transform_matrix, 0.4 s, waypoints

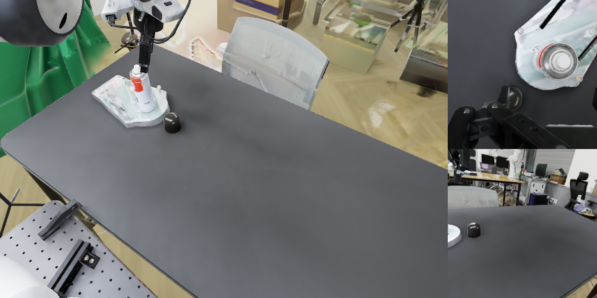R 560 338 213, -17 19 -97, 74 67 0, 88. Camera 121 -305 748, 49 40 -78, 63 -77 0
matrix: -0.651 0.739 -0.174 0.560 0.716 0.673 0.185 0.338 0.254 -0.004 -0.967 0.213; gripper: 0.088

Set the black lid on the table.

matrix: -0.987 0.105 0.124 0.548 0.105 0.994 -0.007 0.288 -0.125 0.006 -0.992 0.220
